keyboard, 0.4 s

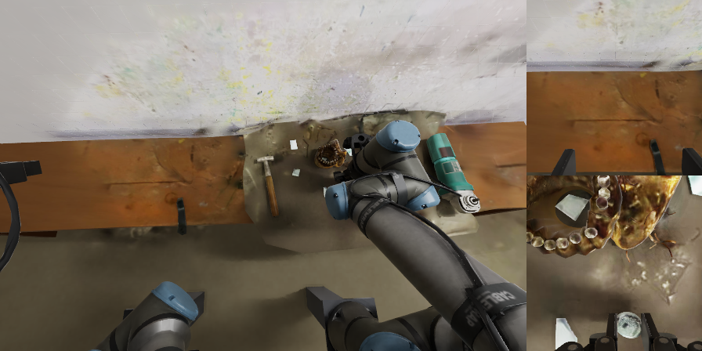R 296 704 220, 0 100 -1, 99 0 10, 23. L -398 313 119, -2 87 50, 100 0 5, 87. Camera 736, 1 95 33, 100 -1 0

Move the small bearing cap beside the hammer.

R> d1 r8 s1 x23
